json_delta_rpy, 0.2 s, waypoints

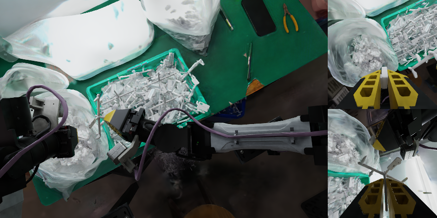R 271 91 226, 71 69 -11, 29 -15 94, 4. L 287 202 218, 21 -15 -97, -42 -91 5, 11. Camera 152 0 749, 15 -8 -99, -48 -88 0

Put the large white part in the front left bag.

{"right": {"position": {"x": -1.2, "y": 0.7, "z": -0.7}, "rotation": {"roll": 0.0, "pitch": 0.0, "yaw": 0.3}, "grip": 0.00}, "left": {"position": {"x": 7.4, "y": 16.2, "z": -44.6}, "rotation": {"roll": 3.4, "pitch": 1.1, "yaw": 5.4}, "grip": 0.00}}
